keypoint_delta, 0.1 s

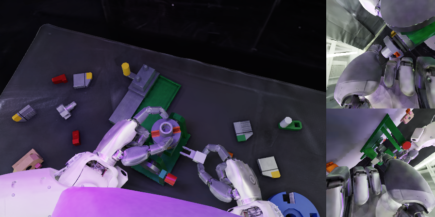R 103 724 161, -76 47 46, -53 -3 -85, 19, tips -41 -81 196, -41 -110 199, -21 -75 99, -2 -79 92, 15 -87 82. L 6 616 212, 95 25 18, -18 -1 98, 46, tips -51 70 199, -49 126 200, -20 75 102, 0 77 96, 19 83 84. Camera 796, 0 92 40, 100 0 0

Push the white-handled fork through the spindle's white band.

R500500500490499484510501516i500500500l500500500 L501502498507501461492500543t504508498i503492498m500500500r500500500
